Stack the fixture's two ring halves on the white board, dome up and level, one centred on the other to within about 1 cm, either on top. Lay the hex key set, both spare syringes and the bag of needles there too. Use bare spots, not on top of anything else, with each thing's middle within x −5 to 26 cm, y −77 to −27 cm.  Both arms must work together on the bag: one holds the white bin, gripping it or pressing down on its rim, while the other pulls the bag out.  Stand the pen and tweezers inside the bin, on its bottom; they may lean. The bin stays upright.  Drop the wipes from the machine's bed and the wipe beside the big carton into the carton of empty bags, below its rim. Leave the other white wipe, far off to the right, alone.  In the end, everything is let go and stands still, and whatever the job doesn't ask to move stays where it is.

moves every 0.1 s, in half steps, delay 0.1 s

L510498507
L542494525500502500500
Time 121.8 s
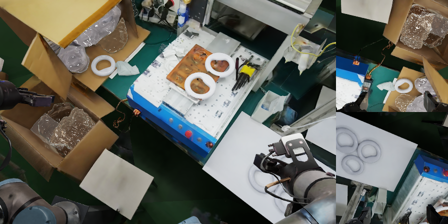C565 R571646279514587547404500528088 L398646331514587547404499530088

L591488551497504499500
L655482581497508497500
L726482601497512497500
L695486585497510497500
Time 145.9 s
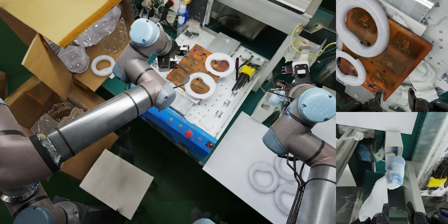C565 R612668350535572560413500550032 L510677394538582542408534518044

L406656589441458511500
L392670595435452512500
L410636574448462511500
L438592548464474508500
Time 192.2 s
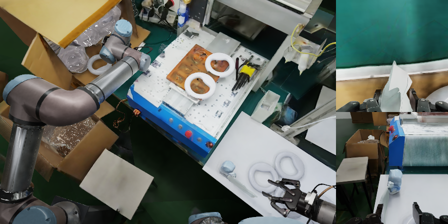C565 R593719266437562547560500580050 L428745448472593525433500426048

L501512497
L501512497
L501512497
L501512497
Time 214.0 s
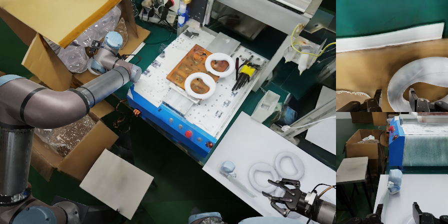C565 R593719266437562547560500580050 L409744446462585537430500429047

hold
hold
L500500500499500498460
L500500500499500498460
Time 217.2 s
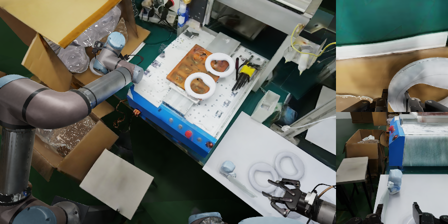C565 R593719266437562547560500580050 L412744445462585537430500429026

L513500494
L511500495
L507500497
L505500498
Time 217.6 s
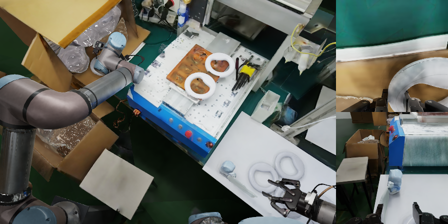C565 R593719266437562547560500580050 L413744445462585537430500429026

L505500498
L505500498
L505500498
L505500498
L505498496500500500523
L505498496500500500523
L506496495500500500523
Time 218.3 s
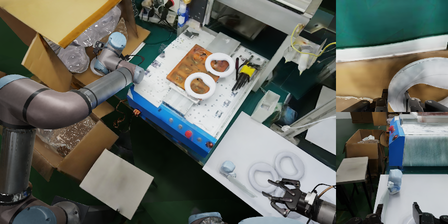C565 R593719266437562547560500580050 L413744445462585537430500429026

L506496495500500500523
L523458478500500500517
L540420462
L566400437496498495500
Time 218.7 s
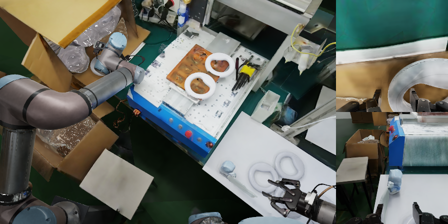C565 R593719266437562547560500580050 L414743444462585537430500429049

L585394417491498491500
L578412421491496489500
L568434432491496491500
L554452445492496493500
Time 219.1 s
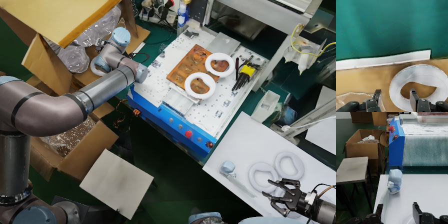C565 R593719266437562547560500580050 L423732436465587535430500428049

L544464456493498494500
L539470460493498494500
L536472464495498494500
L533474465495498494500
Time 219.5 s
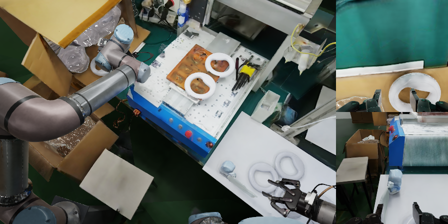C565 R593719266437562547560500580050 L428727430467589531431500427049

L530478469496498495500
L527478472496498495500
L525480473
L524482476
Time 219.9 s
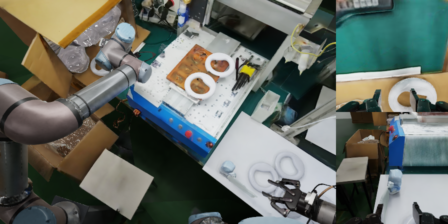C565 R593719266437562547560500580050 L432725427468590529432500427049

L522482477497500497500
L521484479
L520484480497498497500
L519486483
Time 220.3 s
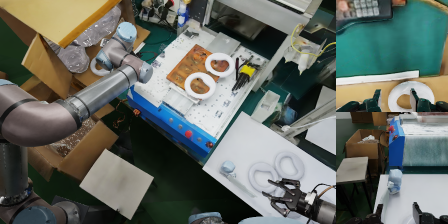C565 R593719266437562547560500580050 L434723424469591528432499427049

L517486484
L516486486498500496500
L514486487
L512488488
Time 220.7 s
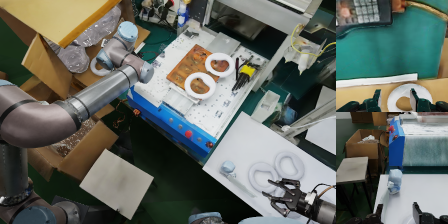C565 R593719266437562547560500580050 L436722423469591527433499426049

L510490489
L510492489499498498500
L509492491
L509492491
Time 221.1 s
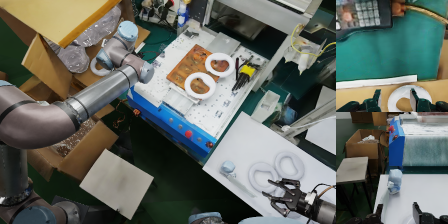C565 R593719266437562547560500580050 L437721421471592526433499426049

L507492492
L508490494
L508490494499500498500
L508490494
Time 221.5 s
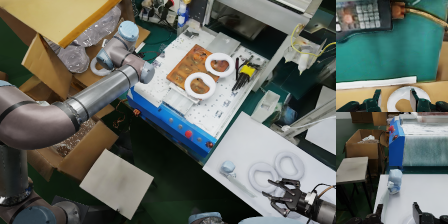C565 R593719266437562547560500580050 L438721421471592526433499426049

L508490494
L508490494
L508490494
L508490494
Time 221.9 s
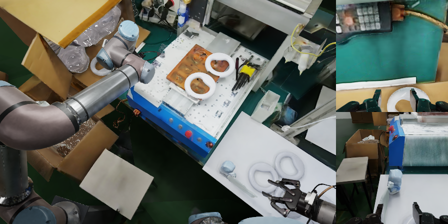C565 R593719266437562547560500580050 L439720420471592525433499426049

L507490492499500498500
L506492495
L505494496
L505494496
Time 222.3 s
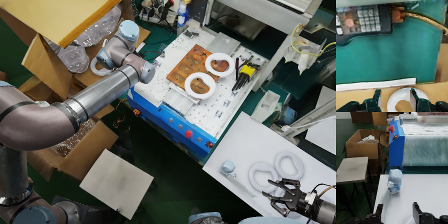C565 R593719266437562547560500580050 L439720419471593525433499426049

L504494498
L504494498
L504494498
L504494498
L502494499
L502494499
L502496499
hold
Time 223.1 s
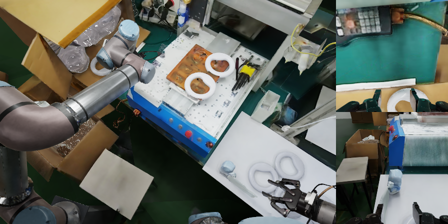C565 R593719266437562547560500580050 L440719419472593525433499426049

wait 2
R502486519504496485500
R501472537508492470500
R501458555511488456500
R499448566514486448500
R498444573516484442500
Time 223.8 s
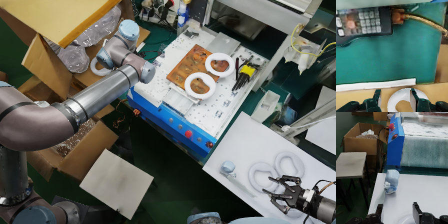C565 R593716270442567547557492582050 L440719419472593525433500426049

R498442578515484441500
R498440578516484438500
R499440580516484438500
R499438580516484438500
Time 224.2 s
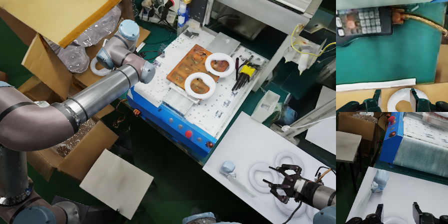C565 R593709279457577548548474584050 L440719419472593525433500426049

R499438580516484438500
R499438580516482438500
R499438580516482438500
R498438578515482436500
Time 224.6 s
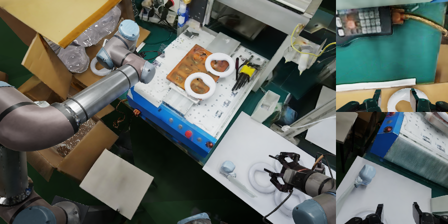C565 R594702288474582551533458585050 L440719419472593525433500426049

R498438578515484436500
R498438578516484438500
R498438578516484438500
R498436578516484438500
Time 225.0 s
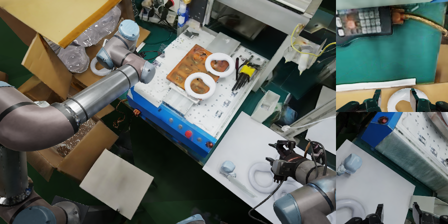C565 R594695298493584554514447584050 L440719419472593525433500426049

R499436580514484439500
R499436580514484439500
R499436580516484438500
R499438580516484438500
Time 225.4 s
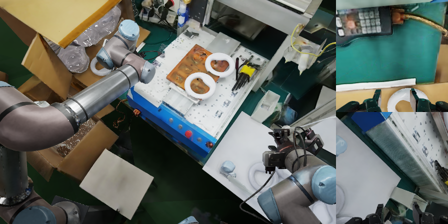C565 R594687307510580559493441580050 L440719419472593525433500426049

R498438578516484438500
R498438578516484438500
R496438579516484438500
R496452559512488453500
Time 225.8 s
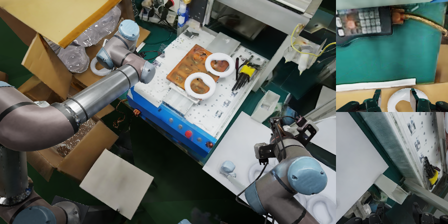C565 R594680317526571566472440575050 L440719419472593525433500426049

R497468541507492468500
R497482523502496481500
R499492512500498491500
R501496506
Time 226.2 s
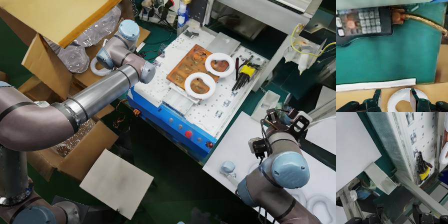C565 R593675323534564569460443572050 L440719419472593525433500426049

R502496504
hold
R509492509501496493500
R528480533502490479500
R555462567503482459500
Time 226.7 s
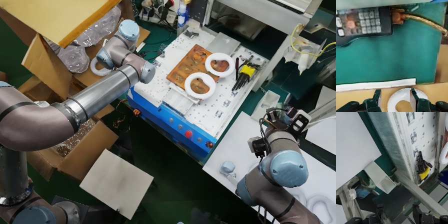C565 R594675323535563569458444572050 L440719419472593525433500426049

R582444603503472435500
R605432635503466415500
R614430655503464400500
R612434660501466392500
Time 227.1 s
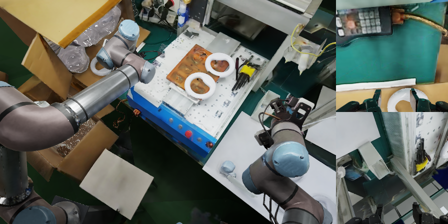C565 R603669334541553574439455566050 L440719419472593525433500426049

R598446653502470394500
R579460631501476405500
R556474600500484428500
R534486566500490452500
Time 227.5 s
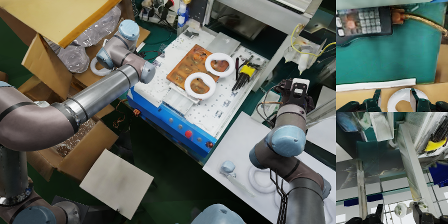C565 R615662352549533581418486556050 L440719419472593525433500426049

R519494537500494471500
R509498520500498485500
R504498509501498493500
R502500505
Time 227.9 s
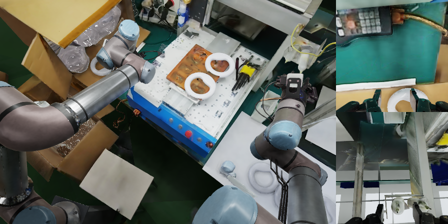C565 R618661358551525582415499553050 L440719419472593525433500426049

hold
hold
hold
hold
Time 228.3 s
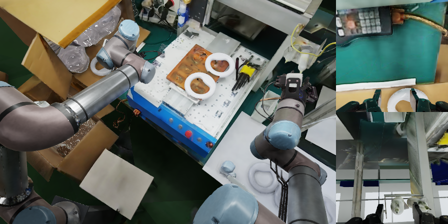C565 R618661359551524583415500553050 L440719419472593525433500426049

hold
R505498506
R508498514
R509500520
R512500525
R511502528
R511502528
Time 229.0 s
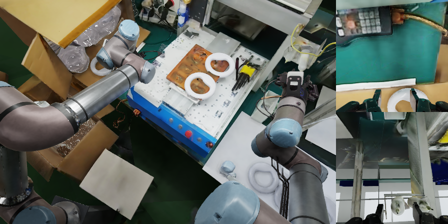C565 R620661361551524583415500553050 L440719419472593525433500426049

R510502526
R506502519
R506500519
R507500516
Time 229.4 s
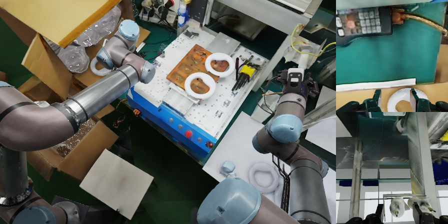C565 R621661364551524583415500553050 L440719419472593525433500426049

R507500516
R507500516
R505502515
R504502514
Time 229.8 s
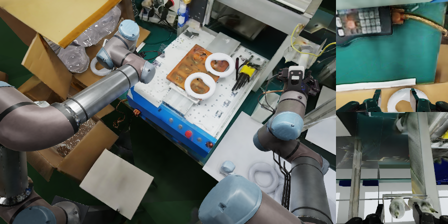C565 R622661366551524583415500553050 L440719419472593525433500426049

R504502514
R503502512
R503500512
R502500510
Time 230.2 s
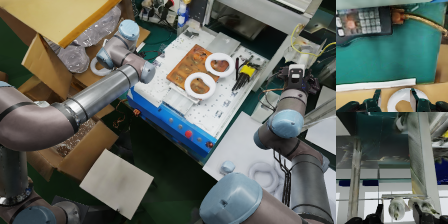C565 R623661367551524583415500553050 L440719419472593525433500426049

R501500508
R501502508
R501502508
R501502508
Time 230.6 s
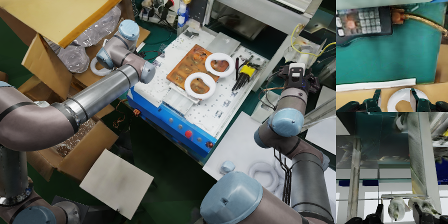C565 R623661368551524583415500553050 L440719419472593525433500426049

R501502508
R501500508
R501500508
R503500507
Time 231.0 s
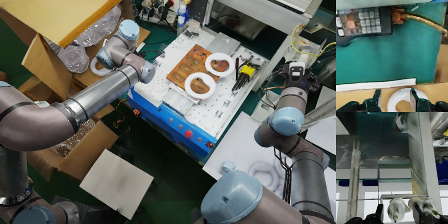C565 R623661369551524583415500553050 L440719419472593525433500426049

R503500507
R502502505
R500502504
hold
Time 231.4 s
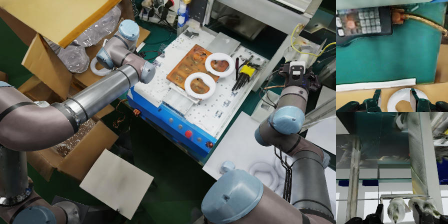C565 R624661370551524583415500553050 L440719419472593525433500426049

hold
hold
R498500501500502500460
R498500501500502500460
R500500500500500500460
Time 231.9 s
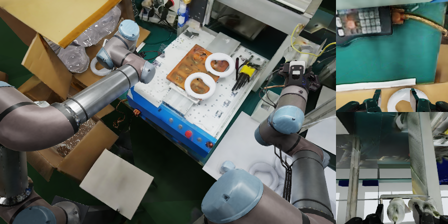C565 R624661370551524582415500553050 L440719419472593525433500426049

hold
R500500500500500500463
R500500500500500500474
R500500500500500500474
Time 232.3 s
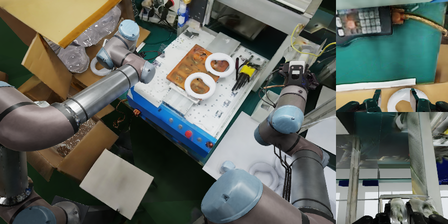C565 R624661371551524582415500553027 L440719419472593525433500426049

R500500500500500500474
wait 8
R491486484
R481472469
R459446439489498509490
R441422415481496517490
R425406398471494524490
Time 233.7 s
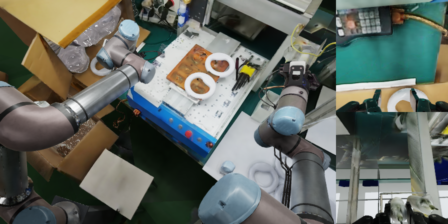C565 R622659369551524582415500553027 L440719419472593525433500426049

R416398387465494529490
R410394380462494533490
R428418405472494526490
R427418403470494527490
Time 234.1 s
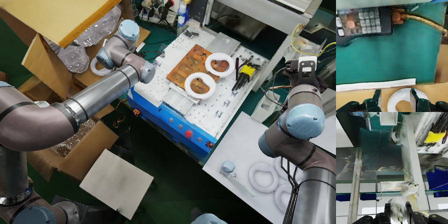C565 R613646355545542579414497551027 L440719419472593525433500426049

R446438430480496518490
R462456451486498513490
R478472471493498508490
R489484485
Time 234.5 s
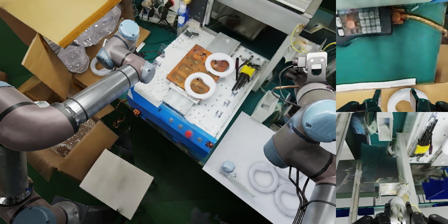C565 R606639346539553575413494550027 L440719419472593525433500426049

R494492492
R498494496
R498496496
R499496498
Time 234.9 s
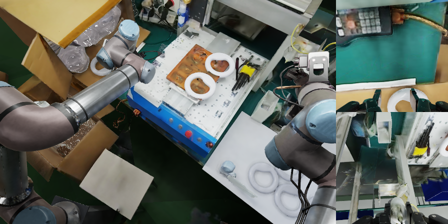C565 R605638345538554575413493549027 L440719419472593525433500426049

R499496498
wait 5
R501512488499500498490
R506550460495502498490
R509606419488502499490
R506664374481502498490
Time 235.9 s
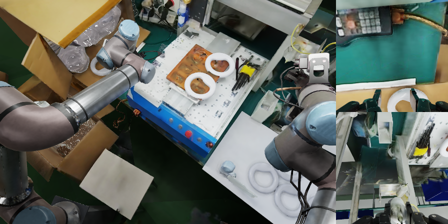C565 R605639343539554574413494550027 L440719419472593525433500426049

R497712334476502500490
R493678360480502500490
R479692347478502501490
R465692347480502500490
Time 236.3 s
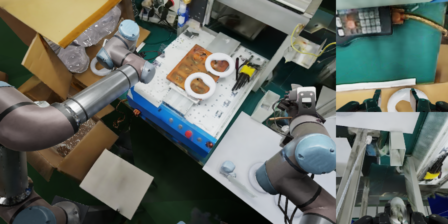C565 R606660327540560569414499551027 L440719419472593525433500426049

R456686351481502502490
R458656374485502500490
R467610412489502501490
R478566446494500501490
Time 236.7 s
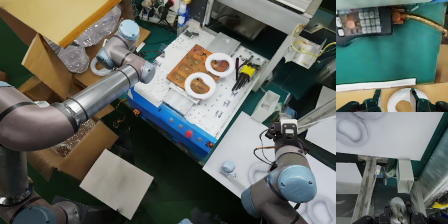C565 R602681310540565564414502551027 L440719419472593525433500426049

R487536471
R493518485
R497510493
R498506496
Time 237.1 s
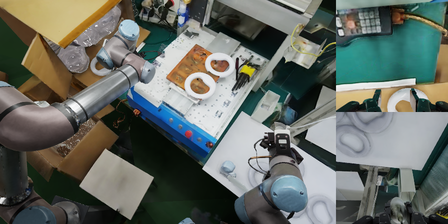C565 R600686305540566563414503551027 L440719419472593525433500426049

R499506498
R500504500
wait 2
R512506501
R543516502498502501490
R593532502
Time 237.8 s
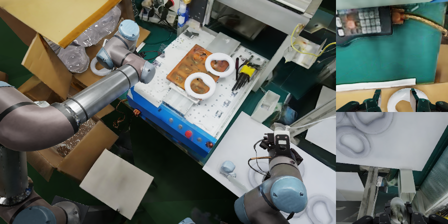C565 R600687304540567563414503551027 L440719419472593525433500426049

R652554497497504503490
R711580485497506503490
R760608463497508503490
R713592465499508503490
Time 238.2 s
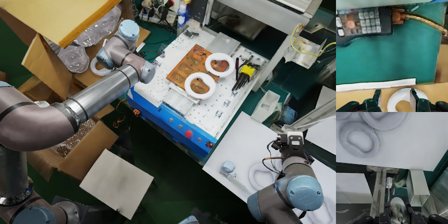C565 R616693304540568561415503552027 L440719419472593525433500426049

R732614440501508502490
R740634415501508502490
R692610426503506501490
R702630404503508501490
